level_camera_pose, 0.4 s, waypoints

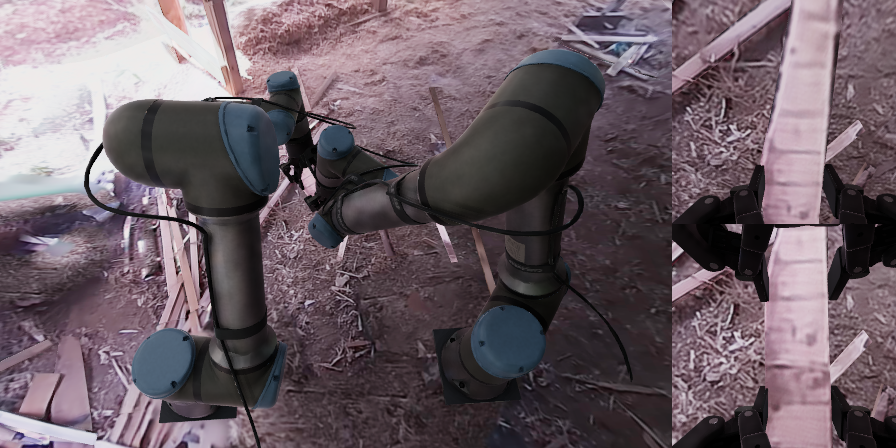R -40 932 603, -10 98 15, 84 0 55, 52. L -91 932 683, 15 96 -22, 83 0 55, 53. Camera 1114, -1 87 50, 100 2 0
R490733401490598515584500555052 L477733421515596478583500555053

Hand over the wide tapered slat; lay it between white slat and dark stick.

R490733401490598515584500555012 L477733421514596478583500555070
